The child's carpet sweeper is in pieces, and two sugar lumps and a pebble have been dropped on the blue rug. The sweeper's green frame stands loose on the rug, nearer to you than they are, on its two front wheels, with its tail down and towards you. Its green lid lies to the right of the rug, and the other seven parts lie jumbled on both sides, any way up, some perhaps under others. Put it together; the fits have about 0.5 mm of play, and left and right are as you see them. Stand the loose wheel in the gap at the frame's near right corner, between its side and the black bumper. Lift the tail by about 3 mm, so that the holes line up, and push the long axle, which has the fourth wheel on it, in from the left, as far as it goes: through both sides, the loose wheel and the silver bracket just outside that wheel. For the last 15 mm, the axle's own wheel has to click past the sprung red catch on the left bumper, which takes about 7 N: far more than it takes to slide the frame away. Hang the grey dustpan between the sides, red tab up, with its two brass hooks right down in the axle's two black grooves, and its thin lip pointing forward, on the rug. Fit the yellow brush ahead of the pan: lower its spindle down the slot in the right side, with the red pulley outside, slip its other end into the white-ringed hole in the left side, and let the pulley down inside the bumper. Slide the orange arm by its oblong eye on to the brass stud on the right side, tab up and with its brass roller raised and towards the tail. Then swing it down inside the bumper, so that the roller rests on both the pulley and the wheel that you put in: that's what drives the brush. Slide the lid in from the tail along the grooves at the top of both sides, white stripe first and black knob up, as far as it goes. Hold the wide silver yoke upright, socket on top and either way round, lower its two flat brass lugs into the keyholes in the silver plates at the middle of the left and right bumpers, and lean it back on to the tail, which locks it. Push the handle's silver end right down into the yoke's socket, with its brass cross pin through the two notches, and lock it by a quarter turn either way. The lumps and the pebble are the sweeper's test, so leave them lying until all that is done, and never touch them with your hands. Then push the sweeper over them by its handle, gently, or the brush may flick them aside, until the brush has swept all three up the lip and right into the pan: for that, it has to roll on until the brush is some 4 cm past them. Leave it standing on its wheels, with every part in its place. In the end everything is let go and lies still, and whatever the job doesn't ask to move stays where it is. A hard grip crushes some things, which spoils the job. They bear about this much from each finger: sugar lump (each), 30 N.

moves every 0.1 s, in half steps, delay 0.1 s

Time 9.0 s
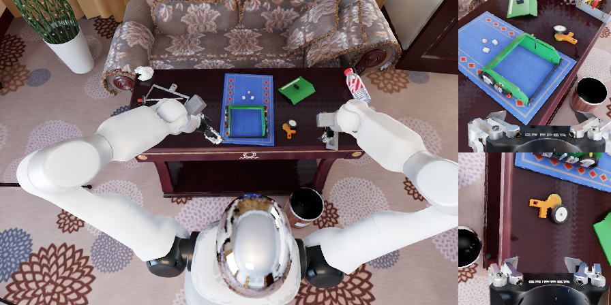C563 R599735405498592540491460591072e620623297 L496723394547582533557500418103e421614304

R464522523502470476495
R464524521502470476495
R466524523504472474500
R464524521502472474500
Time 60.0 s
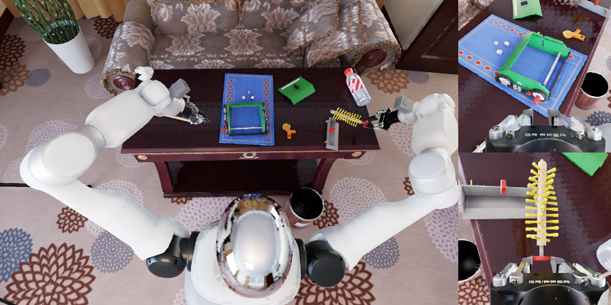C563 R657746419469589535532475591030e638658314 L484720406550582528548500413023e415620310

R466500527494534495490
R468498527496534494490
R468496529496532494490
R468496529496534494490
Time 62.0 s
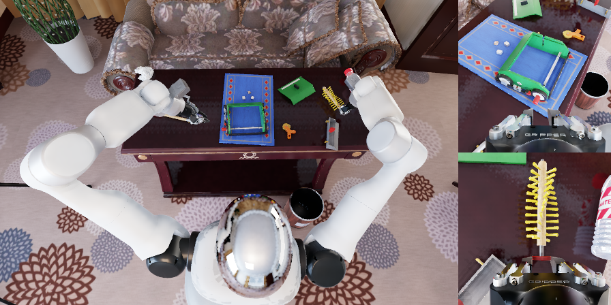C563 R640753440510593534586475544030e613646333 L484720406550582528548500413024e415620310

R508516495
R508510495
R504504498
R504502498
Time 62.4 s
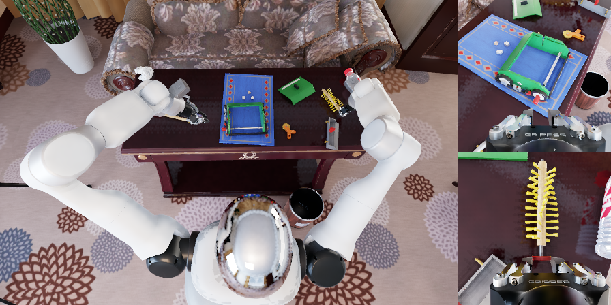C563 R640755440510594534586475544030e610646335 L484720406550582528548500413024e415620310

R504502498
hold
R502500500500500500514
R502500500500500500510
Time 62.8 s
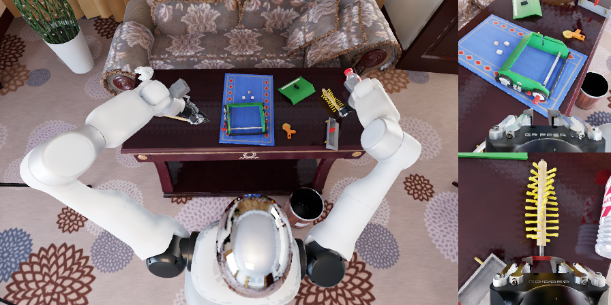C563 R640756439510594534586475544030e610646335 L484720406550582528548500413024e415620310

R502500500500500500508
hold
hold
hold
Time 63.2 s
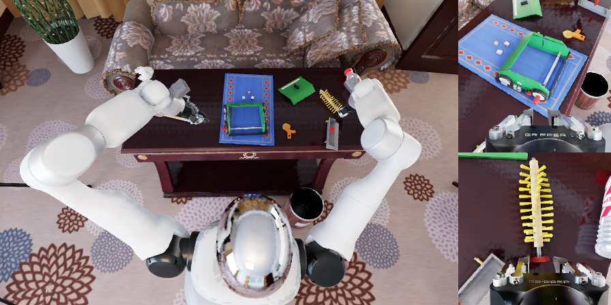C563 R640756439510594534586475544038e610646335 L484720406550582528548500413024e415620310

hold
hold
hold
hold
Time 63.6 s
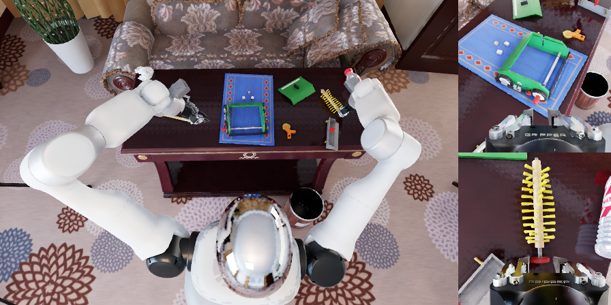C563 R640756439510594534586475544038e610646335 L484720406550582528548500413024e415620310

hold
hold
hold
hold
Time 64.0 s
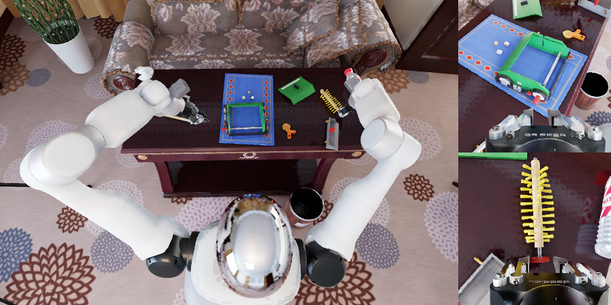C563 R641756439510594534586475544038e610646335 L484720406550582528548500413024e415620310

hold
hold
hold
hold
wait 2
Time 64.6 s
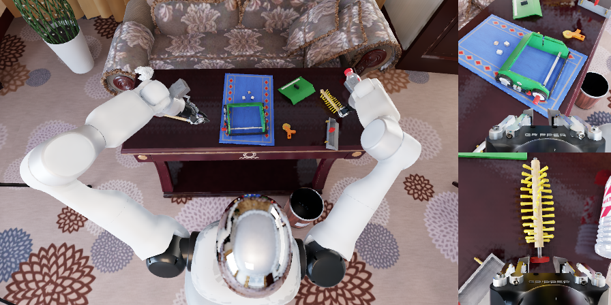C563 R641756439510594534586475544038e610645335 L484720406550582528548500413024e415620310

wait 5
R497472490
R492444481
R491414483500498500500
R491406485498496498500e460444479
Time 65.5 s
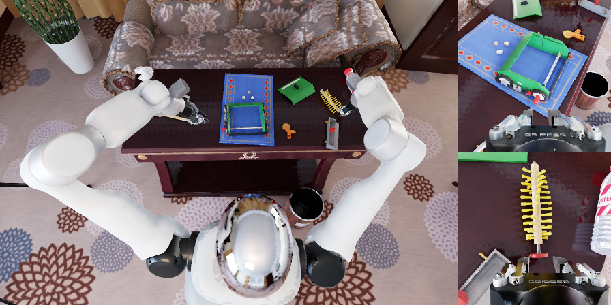C563 R640749437510594533586475544038e609641332 L484720406550582528549500413024e415620310

R483436485489488491500e438456503
R478468480483480483500
R474490476478478482500
R474492476479478484500
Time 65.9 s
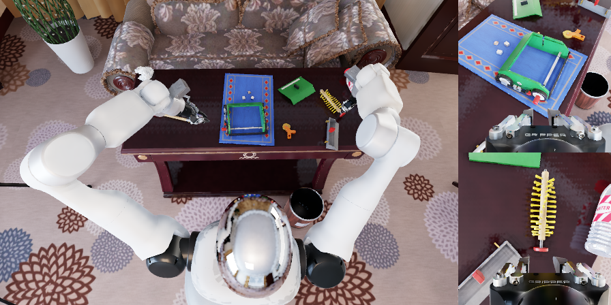C563 R636738433514596526579474555038e600634332 L484720406550582528548500413024e415620310

R470490480479476484495
R472492480479476484495e439498521
R470492480479478484495e441498521
R474492478476478482500
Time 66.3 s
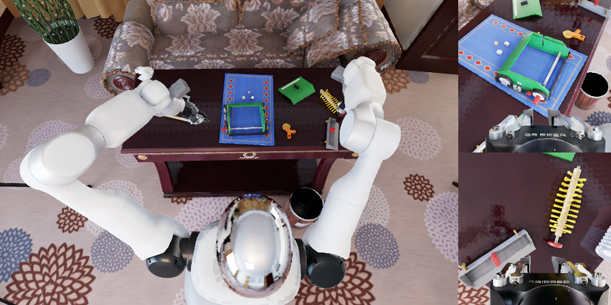C563 R631737428521597513566476571034e590633336 L484720406550582528549500413024e415620310

R472492480478476482500
R470494480478476482500
R470494476477478484500e474500506
R472494478477478484500e484502503
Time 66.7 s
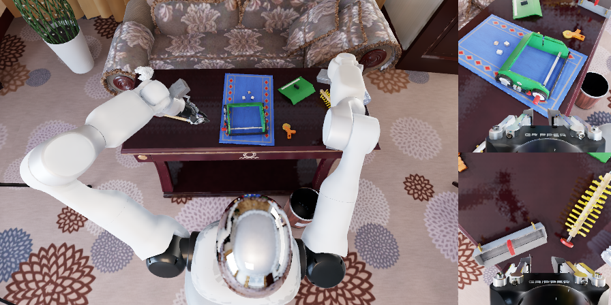C563 R626735423533594502550481585033e579633338 L484720406550582528548500413024e415620310

R463496483479478488495
R463496483479476486495
R464496479479476484500
R468496477479476484500e486498499
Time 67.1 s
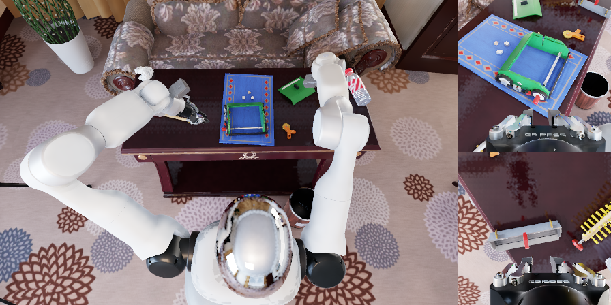C563 R620734419544590493534491594029e575633339 L484720406550582528548500413024e415620310

R481498486487486491500e518498497
R479516494494494500500
R490520497
R492524495496496498500e519510507
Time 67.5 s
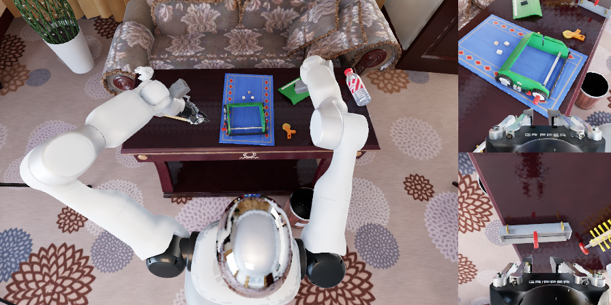C563 R618734416550586490525497597029e574634340 L484720406550582528548500413024e415620310

R492520497e524510504
R488522497498498502500
R490518497498498500500
R492516497496498498500
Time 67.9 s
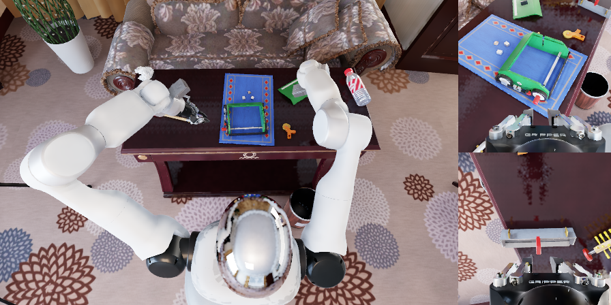C563 R617738415551585489523498597029e577635340 L484720406550582528548500413024e415620310

R494516498e514510505
R494510500e520508502
R492506501
R494502500
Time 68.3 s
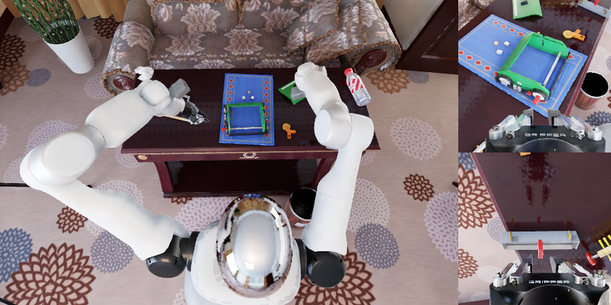C563 R617740415552584488522500597029e579637342 L484720406550582528548500413024e415620310

R496500500
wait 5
R510518499500498500500
R518530497
R521534492
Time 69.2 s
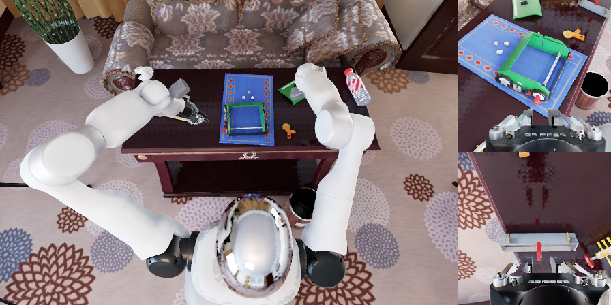C563 R617742415552585489521499598029e580637342 L484720406550582528548500413024e415620310

R514522495
R514516497e524510502
R514516497498500500500e526510502
R508520495
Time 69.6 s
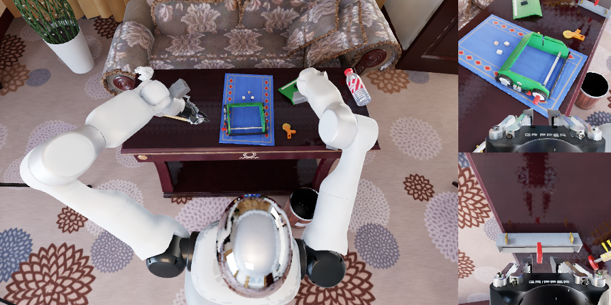C563 R620746414552584489521500598029e583639342 L484720406550582528548500413024e415620310

R506516500
R508512499
R510514499
R510514497
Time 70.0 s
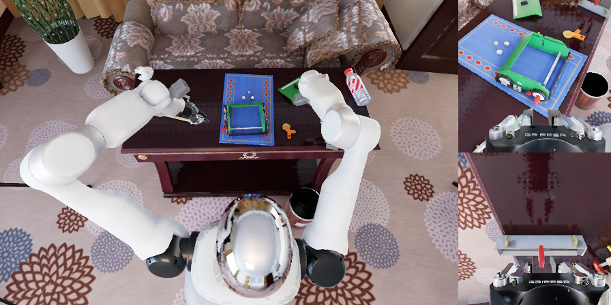C563 R621749414552585488521501598029e585641343 L484720406550582528548500413024e415620310

R508512497
R504506500500498500472
R502502500500498500472
R502500500500500500482
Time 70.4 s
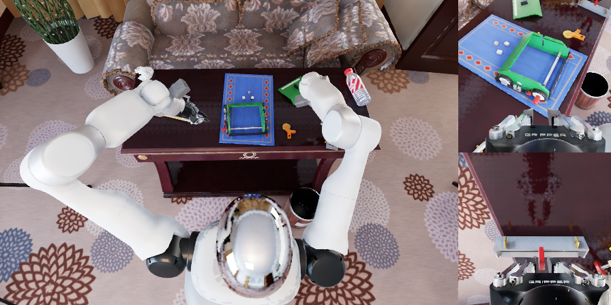C563 R622751414552585488521501598013e586641343 L484720406550582528548500413024e415620310

R502500500500500500494
R502500500500500500494
R502500500500500500494
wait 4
R500470500
R500440500
R483422507502490500494
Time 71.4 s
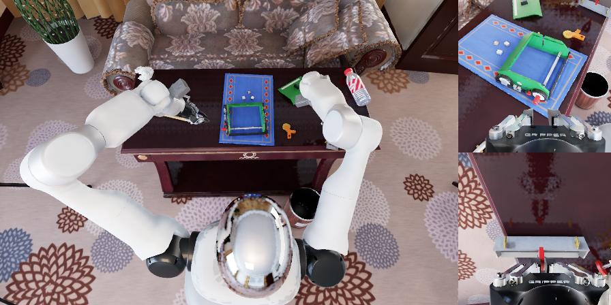C563 R622748413551585488521502598008e586640342 L484720406550582528548500413024e415620310

R465422511502480500494
R440450507502470500494
R428474506502464502494
R422490502498460502494e510472471
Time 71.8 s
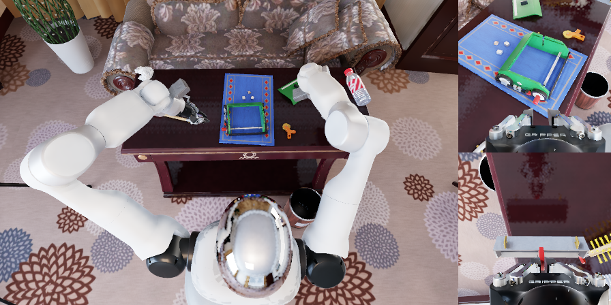C563 R615736415552585498505500600008e584631336 L484720406550582528548500413024e415620310

R422488504498460500494e518478474
R418490505500462504494
R420488506500462504494
R424486506500460502494
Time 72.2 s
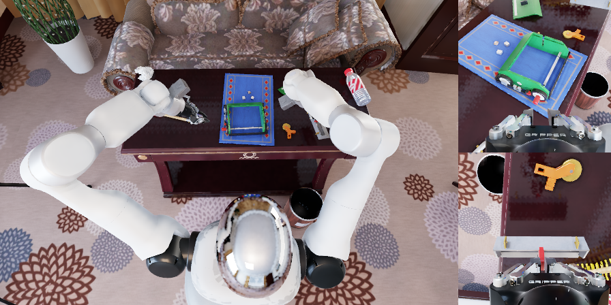C563 R600734417550586512477500597008e585626331 L484720406550582528549500413024e415620310

R424488506500460500493e521490482
R422488504500462500494e527496486
R420492502500462504494
R420488504500460504494
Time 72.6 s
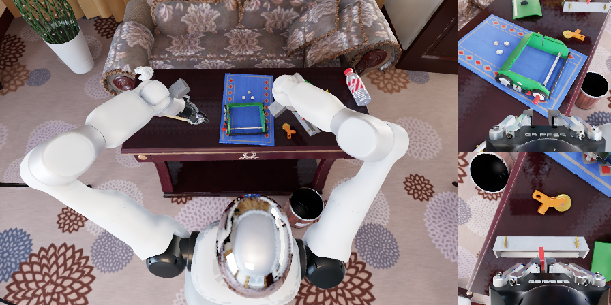C563 R585731418544586525451500587008e588624327 L484720406550582528549500413024e415620310

R424486504500462502494
R426486506500462502494e519502492
R424486506500462502494e526506496
R422490504500462502494
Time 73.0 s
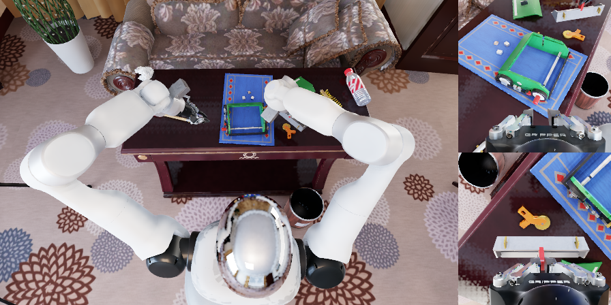C563 R571728420535586537429499570008e590622324 L484720406550582528549500413024e415620310

R422490504500460502494
R424488504500462502493
R424486506502462502494e514508503
R424486506502462502493e517512507
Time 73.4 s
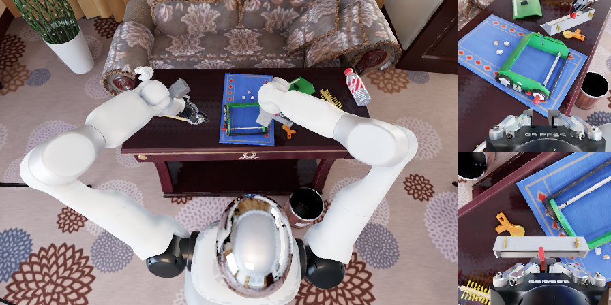C563 R555726421522587545412498548008e592622324 L484720406550582528549500413024e415620310

R422490502500462502494
R424488504500462502494
R424488506500462502494
R430490506500466502493
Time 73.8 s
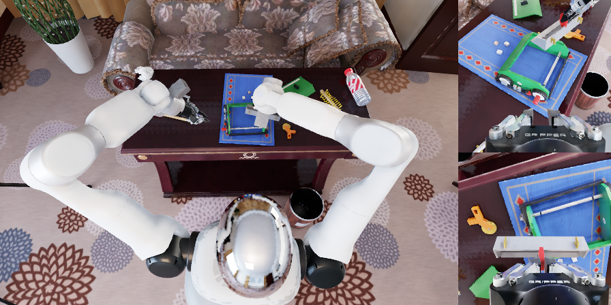C563 R540723422508587549402497522008e594624325 L484720406550582528549500413024e415620310

R440490507500470502494e507518515
R450492504500476500494e511520517
R466506503500486502493
R476518502500490502494
